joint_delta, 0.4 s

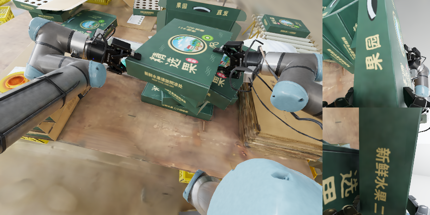R joints 44 -104 118 -113 -24 5, 545 -329 405, 71 58 -40, 24 34 91, 76. L joints 70 -75 96 -136 -157 -198, 533 -10 399, -16 -92 -34, -21 -31 93, 81. Camera 77 3 767, 56 -16 -81, -16 -98 8

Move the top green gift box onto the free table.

R524487507504500501464 L517460546483503492459
